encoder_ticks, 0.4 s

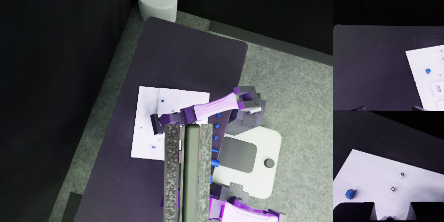R joints 27 114 81 -11 0 0, 451 -16 59, 63 33 -70, 46 -89 0, 9. L joints 0 72 71 -41 1 1, 334 245 212, 74 -2 -68, -3 -100 0, 73. Camera 382 144 1338, 5 -20 -98, -97 -25 1
2358,3342,2967,1918,2046,2050,9,2044,2869,2854,1577,2055,2059,73

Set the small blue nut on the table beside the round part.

2328,3024,2725,1834,2048,2050,0,2044,2869,2854,1577,2055,2059,73
